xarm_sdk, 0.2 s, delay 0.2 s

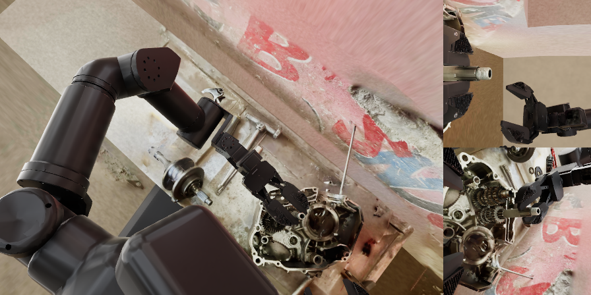R 159 -271 217, 57 59 -57, 72 -69 0, 81. L 251 -144 199, -17 -98 -4, -99 17 1, 20. Camera 179 36 1007, 13 9 -99, 56 -83 0
right.set_servo_cartesian([158.5, -271.2, 217.2, -179.6, -55.0, 45.8])
right.set_gripper_position(835)
left.set_servo_cartesian([251.0, -143.9, 198.9, 165.0, -87.8, -84.8])
left.set_gripper_position(207)

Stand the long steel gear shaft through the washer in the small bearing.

right.set_servo_cartesian([158.5, -271.2, 217.2, -179.6, -54.9, 45.8])
right.set_gripper_position(827)
left.set_servo_cartesian([251.8, -148.8, 207.8, 154.8, -89.3, -74.6])
left.set_gripper_position(0)
